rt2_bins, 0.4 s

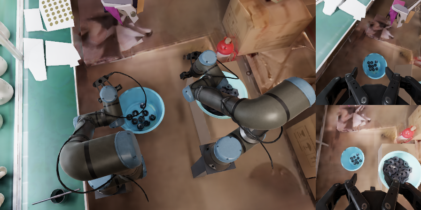R 475 -261 787, 24 9 -97, 5 -100 -8, 88. L 459 216 803, 47 8 -88, 39 -91 13, 88. Camera -154 67 2011, 37 -8 -92, -20 -98 0

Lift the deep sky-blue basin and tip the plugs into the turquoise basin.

0 152 148 49 135 151 131 0 118 101 49 117 128 166 0
